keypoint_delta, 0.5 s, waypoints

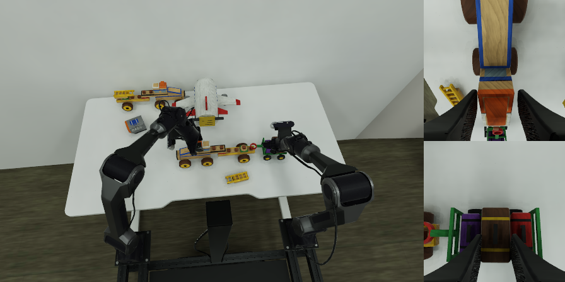R 264 903 500, -2 88 47, 100 0 4, 30. L -57 874 486, 34 94 3, -9 0 100, 43. Camera 1007, -1 87 50, 100 1 0

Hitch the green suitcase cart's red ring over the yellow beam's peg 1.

R496493495525497508465497507 L500500500500500504501500496
